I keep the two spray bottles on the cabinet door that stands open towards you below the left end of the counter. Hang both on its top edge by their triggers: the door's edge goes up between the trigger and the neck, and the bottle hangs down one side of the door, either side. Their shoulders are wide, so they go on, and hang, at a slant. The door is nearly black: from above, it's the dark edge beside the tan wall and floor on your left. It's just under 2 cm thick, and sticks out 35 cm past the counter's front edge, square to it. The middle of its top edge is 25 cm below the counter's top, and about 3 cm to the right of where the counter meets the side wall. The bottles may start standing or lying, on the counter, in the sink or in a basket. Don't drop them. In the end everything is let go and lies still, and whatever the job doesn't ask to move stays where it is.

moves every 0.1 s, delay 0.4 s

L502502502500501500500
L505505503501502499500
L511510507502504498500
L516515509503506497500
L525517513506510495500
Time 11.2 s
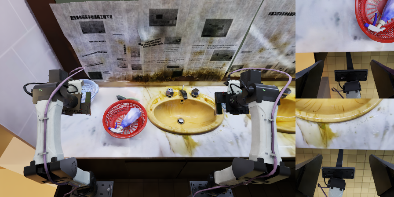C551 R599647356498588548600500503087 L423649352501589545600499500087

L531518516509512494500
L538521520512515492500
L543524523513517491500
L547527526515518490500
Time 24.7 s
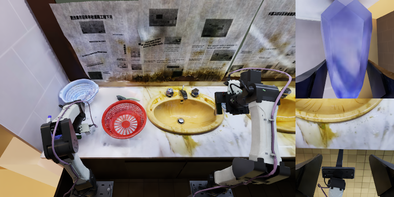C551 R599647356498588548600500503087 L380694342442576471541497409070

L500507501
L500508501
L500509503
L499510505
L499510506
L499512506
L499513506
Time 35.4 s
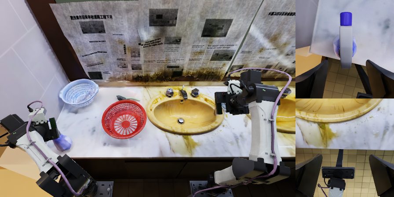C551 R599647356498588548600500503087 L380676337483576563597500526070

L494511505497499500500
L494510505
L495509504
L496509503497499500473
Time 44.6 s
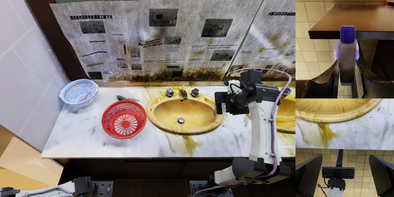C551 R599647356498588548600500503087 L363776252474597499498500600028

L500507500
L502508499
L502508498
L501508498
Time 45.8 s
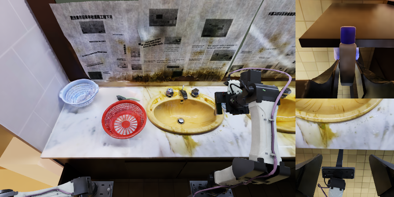C551 R599647356498588548600500503087 L363783254476597501497498600028

L503508498498500505490
L503508498498500504490
L504508499
L505508499
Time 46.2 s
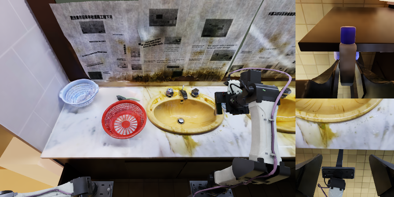C551 R599647356498588548600500503087 L362785254472596500497500600028

L505509499
L506510499
L506512499
L506513499
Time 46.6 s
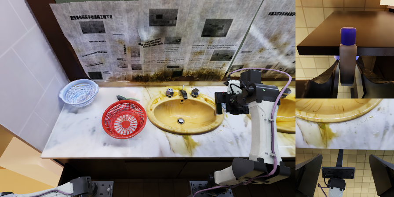C551 R599647356498588548600500503087 L361787253469595499497500600028

L500500500
L500500500
hold
hold
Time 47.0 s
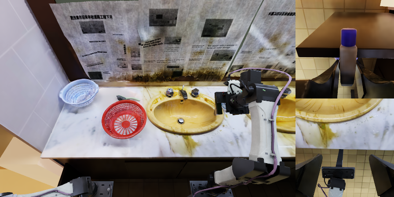C551 R599647356498588548600500503087 L361788253468595498497501600028

L499500499500500501526
L499500499500500501526
L499500499500500501524
hold
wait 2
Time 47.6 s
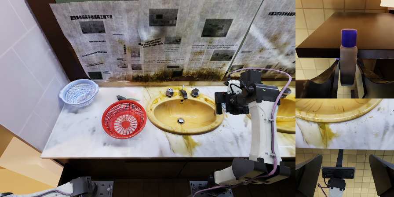C551 R599647356498588548600500503087 L361788253468595498497501600029

hold
R503501503501500500500 L502496500500500500534
R506502505502500500500 L503492500500500500534
R512505511505500501500 L506485500500500500521
R518508517507500502500 L509477500
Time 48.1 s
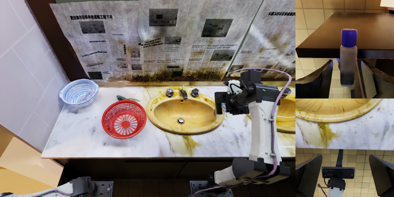C551 R599647356498588548600500503087 L361788253468595498497501600053

R525510525511500502500 L508467499
R529509532515499502500 L506461498
R536511539520498502500 L509456499499499501500
R542511544523497502500 L514455501500497500500
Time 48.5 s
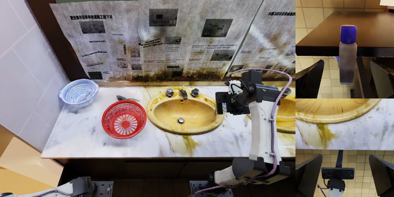C551 R601649357499588548600501501087 L363788254469595499497500600086

R545510547526496501500 L520451508503494499500
R546508549528495500500 L524449514506491498500
R545509550528493499500 L523446526510490497500
R545510549528493499500 L520445535512490497500
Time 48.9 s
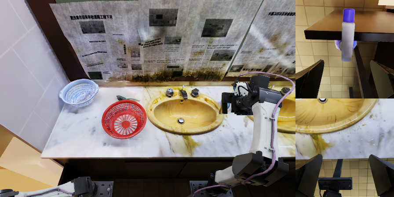C551 R612656363498584555600505496087 L365777254467594498495500600086

R544509547527493498500 L519446545514491496500
R543507544527493498500 L519448553515493494500
R541504542527493497500 L521451557516494492500
R540504539527492497500 L525453557516494490500
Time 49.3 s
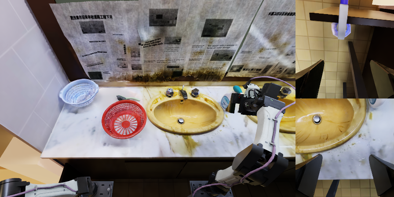C551 R627663373497571570599509494087 L370760257466594500487496599086

R536504537526492497500 L528454557515494489500
R534503534525493497500 L528453555514494488500
R527501531523493498500 L527451554513495488500
R523499528521493498500 L525449551512495488500
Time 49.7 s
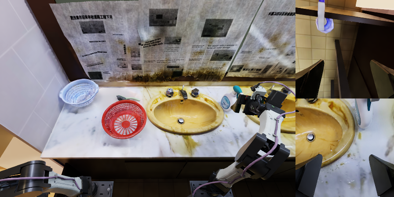C551 R639670382496558581599512497087 L369745268464593507483486598086

R517496525519493498500 L527448550512495488500
R513497522517493498500 L531449549511495486500
R509497517514494498500 L536450549510496485500
R507498514512495499500 L538451548510497484500
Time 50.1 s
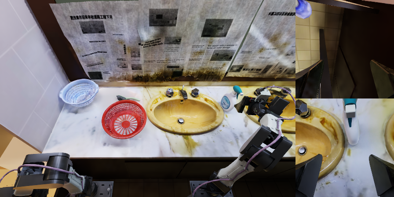C551 R651676391494542591599511502087 L374730285471594518480475595086

R504498510510496500500 L542452546509497482500
R503499508508496500500 L545453544508497482500
R501500504505497500500 L549453541506498481500
R501500502504497500500 L551453539506498481500
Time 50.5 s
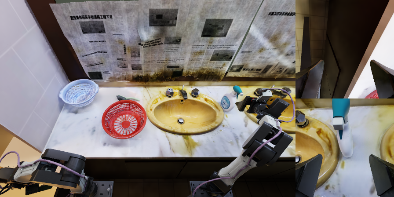C551 R656677398490528596599509508087 L380713302480593529477466591086

R500500501503498501500 L552452537505499480500
R500501501503498501500 L552453536504499480500
R500502500502498501500 L552452535503501480500
R500503500 L551451535502501481500
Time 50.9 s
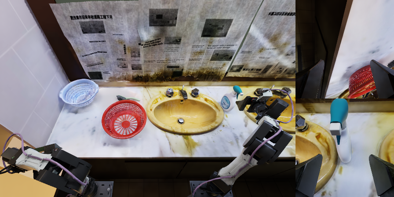C551 R657677400489523597599508510087 L391700317494593537473463589086

R499504500 L549452534501502481500
R499503500 L549454534500502480500
L549456533499502480500
L550456532499503481500
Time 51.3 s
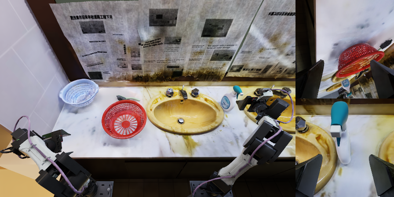C551 R657676400488521597599507510087 L402688329509591541472463588086

L551455531499504482500
L552456529499505482500
L554457527499505482500
L554459525499506483500
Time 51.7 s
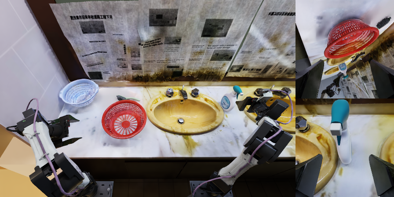C551 R657677400487520597599508512087 L415674342524587543473464589086

L553461521499507484500
L550463519499507485500
L545468514499506486500
L541472511499506488500
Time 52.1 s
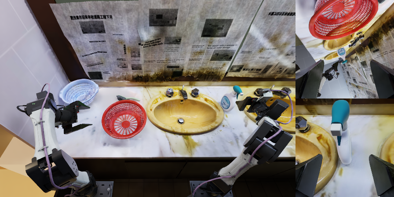C551 R657677400487520597599508512087 L432659355542581541476466591086

L534477507499505489500
L529479506499504491500
L523484503499503493500
L519486502499503494500
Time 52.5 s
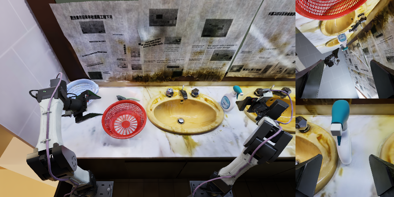C551 R657677400487520597599508512087 L446649363554575538481467592086

L513490499499502495500
L509492499499501496500
L507494497
L507495497
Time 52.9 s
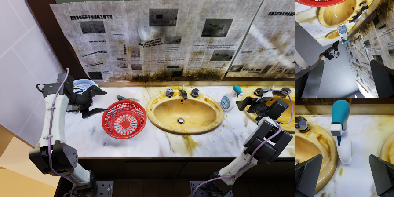C551 R657677400487520597599508512087 L453645366561571536482467593086

L506495497
L506495497
L506495497
L504496498
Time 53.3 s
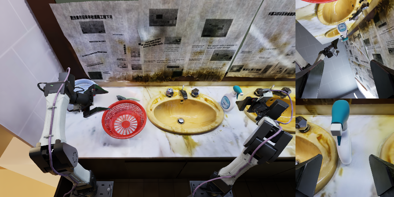C551 R657677400487520597599508512087 L454644367562570536482468593086

L502498499
hold
hold
hold
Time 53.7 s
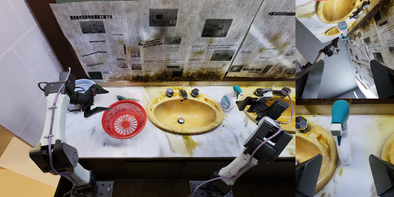C551 R657677400487520597599508512087 L455643366563569535482469593086

R494503510501501497489
R487505521502503495489
R488507529502503495493
R488508536502502496500
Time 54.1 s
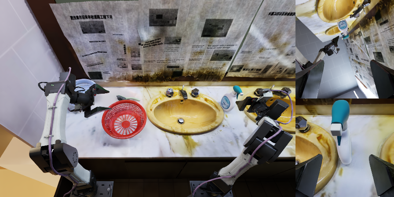C551 R657677400487520597599508512087 L456642366564569535482469593086

R494506536502502497500
R502498533503503497500
R505487528505503496500
R504483526505503495500
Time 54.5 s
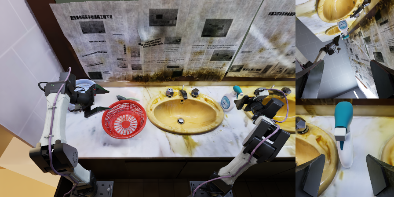C551 R654679405487520597599506512077 L456642366564569535482469593086

R502485524505502496500
R500488522504502497500
R499491519504502498500
R500490517504502498500
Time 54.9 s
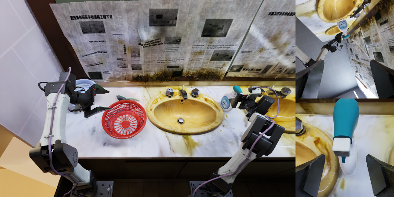C551 R652684412488522597599506511077 L456642366564569535482469593086

R500489518504501497500
R501487518504501497500
R500487517504501497500
R499488515504501497500
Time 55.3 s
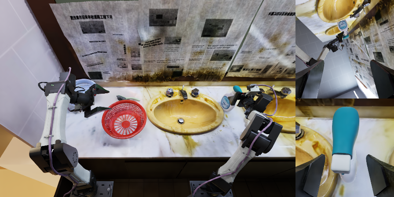C551 R652684416489522597599506510077 L456642366564569535482469593086

R498490512503501498500
R499490511503501498500
R499489511503501498473
R499489510503501498473
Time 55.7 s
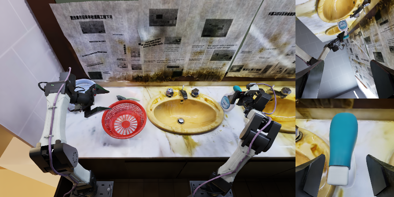C551 R652684419489522597599505510077 L456642366564569535482469593086

R499490510503501498483
R498490509503500498500
R498491508503500498500
R500493505
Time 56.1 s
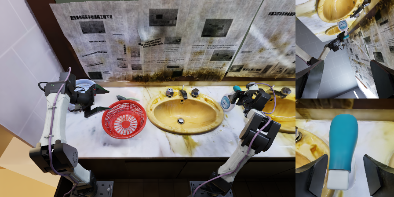C551 R652684419489522597599505510058 L456642366564569535482469593086

R502496503502501499460
R502497501501501500460
R501499501501500500466
R501499500501500499466
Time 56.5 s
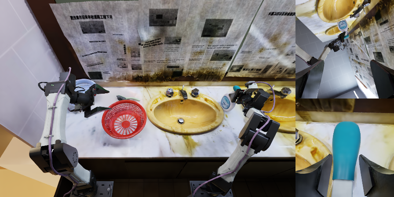C551 R652683421489520597599504510050 L456642366564569535482469593086

R501499500501500499466
hold
hold
hold
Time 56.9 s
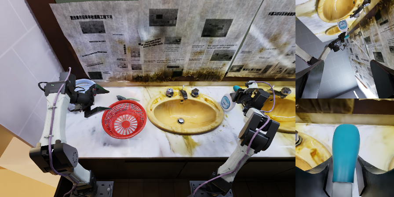C551 R652682422490520598599504509035 L456642366564569535482469593086

hold
R500496500
R500494500
R500489500
R500484500
R499476500
R498469500
R495461500502498498490
R490452500504497497490
R481441500506494495490
R471429500509491493490
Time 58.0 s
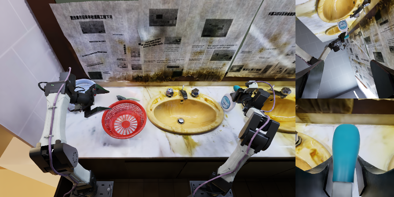C551 R652682422491521597600504509035 L456642366564569535482469593086

R459415500512487490490
R450402498516484488490
R439396497518481488490
R433396495518479488490
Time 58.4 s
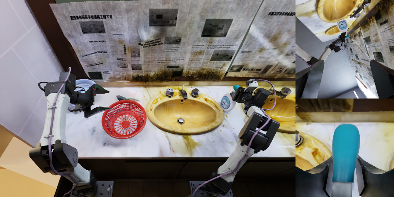C551 R651682422490524597599507509035 L456642366564569535482469593086

R430403493517478488490
R430409491517478489490
R428417488516478490490
R426422485515478491490
